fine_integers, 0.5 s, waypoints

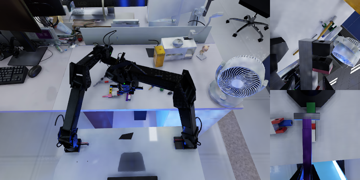R 256 12 124, 27 -3 -96, -13 -99 0, 10. L 455 1 82, -20 -89 -41, 58 -44 68, 34. Camera -195 -25 835, 54 0 -84, -3 -100 -1
25551,1217,12445,30908,-2004,4224,951,45458,126,8187,19787,5101,-6067,3396

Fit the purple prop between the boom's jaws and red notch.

25525,1230,12433,30908,-2004,4224,0,45475,-678,7833,19769,5033,-5995,1854
